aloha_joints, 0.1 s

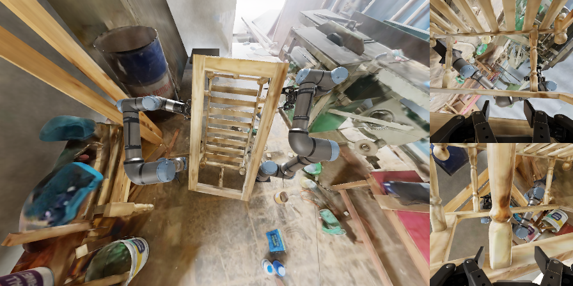R joints -100 -91 -59 -188 155 -29, 298 -399 836, -23 96 -16, -62 -27 -74, 79. L joints -81 -65 -91 -155 20 3, 251 110 767, -7 -96 -26, 62 -24 74, 57. Camera -329 -19 1390, 49 2 -87, 3 -100 -1
[-1.411, -1.132, -1.581, -2.710, 0.348, 0.045, 0.65, -1.738, -1.595, -1.028, -3.279, 2.705, -0.502, 0.91]

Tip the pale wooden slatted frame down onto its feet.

[-1.411, -1.132, -1.581, -2.710, 0.348, 0.045, 0.65, -1.773, -1.564, -1.074, -3.232, 2.689, -0.471, 0.91]
